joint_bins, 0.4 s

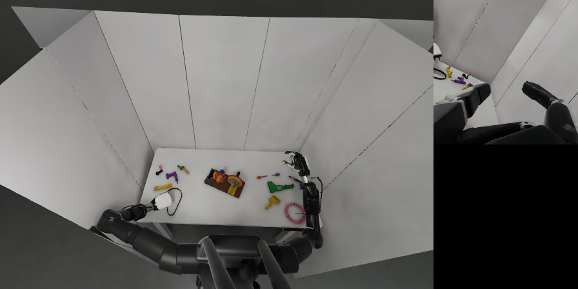R joints -16 -47 -4 7 40 -6 15, 496 -343 370, 24 97 11, 79 -26 55, 36, tips -9 121 178, -7 179 178, -9 119 109, -35 125 113, -59 129 105. L joints -54 75 -125 5 48 6 49, 358 374 10, 34 10 -93, 32 -95 1, 21, tips 7 128 179, 7 172 178, 12 121 112, 39 124 115, 64 129 106. Camera -107 55 1200, 64 -1 -77, 1 -100 1

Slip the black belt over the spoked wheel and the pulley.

128 128 128 128 128 128 128 99 128 128 128 128 128 128 128 128 128 128 128 128 128 128 128 129 126 129 131 127 127 128 1 127 135 125 127 120 125 128 128 128 128 128 128 128 128 128
